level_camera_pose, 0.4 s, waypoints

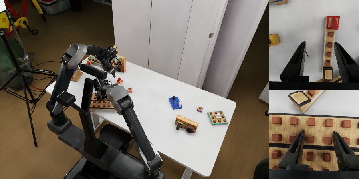R -179 982 949, -1 79 62, 100 1 0, 52. L -166 942 1138, 23 94 26, 74 0 -67, 57. Camera 1042, 0 69 72, 100 0 0
R455746487499579562600501500052 L458735534523594526574500433057

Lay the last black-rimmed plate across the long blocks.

R458739488501580561600498501053 L464736535523594525574500433058
